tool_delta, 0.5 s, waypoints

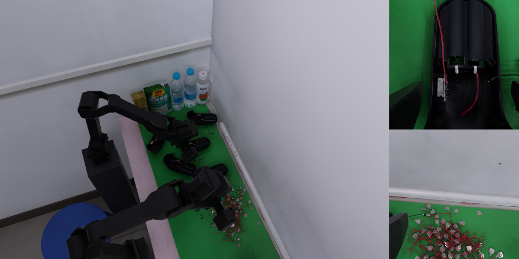R 108 888 343, 70 64 31, 41 -1 -91, 86. L -10 1122 660, 46 86 22, 42 1 -91, 65. Camera 1166, 1 83 55, 100 -1 0

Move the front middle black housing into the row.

R500500500500500500500 L499502450500499502499
